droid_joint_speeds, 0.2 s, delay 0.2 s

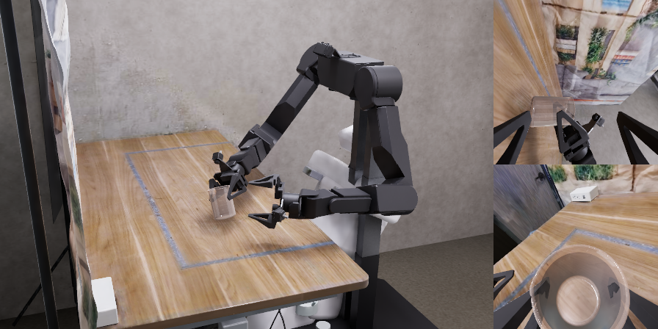R joints -40 -1 60 -73 -52 -18 22, 527 172 106, 63 68 -37, 59 -73 -33, 68. L joints 2 -25 10 94 115 9 -38, 472 304 146, 86 -52 2, -2 0 100, 99. Camera 1004 1677 791, -33 -88 -34, -94 35 0

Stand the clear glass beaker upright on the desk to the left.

[-0.15, -0.04, 0.31, 0.18, 0.23, 0.06, 0.12, 0.73, 0.02, 0.09, 0.13, 0.00, -0.12, 0.05, -0.13, 0.00]
